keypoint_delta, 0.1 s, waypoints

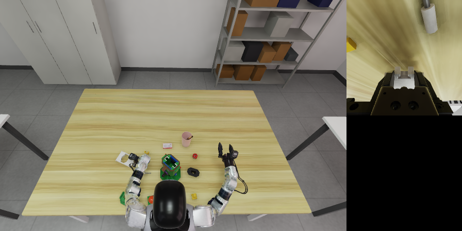R 327 855 505, -2 -8 100, -94 -34 -4, 66. L -231 1072 487, -51 82 24, -39 3 -92, 32. Camera 1116, 2 76 65, 100 -3 0

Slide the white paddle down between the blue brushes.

R500499500503503501495499500 L494496513486430618472429552
